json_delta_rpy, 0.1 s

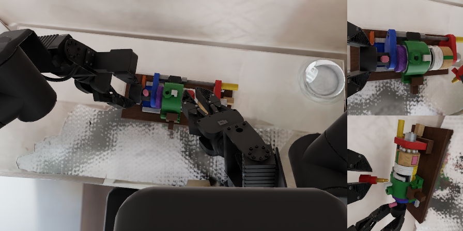R 321 18 169, 65 39 -65, -40 90 15, 20. L 346 155 68, -2 -47 -88, -100 4 0, 44. Camera 135 36 855, 21 2 -98, 9 -100 0

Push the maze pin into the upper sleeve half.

{"right": {"position": {"x": 1.0, "y": 5.6, "z": 0.3}, "rotation": {"roll": 0.9, "pitch": -3.8, "yaw": 1.3}, "grip": 0.00}, "left": {"grip": 0.00}}
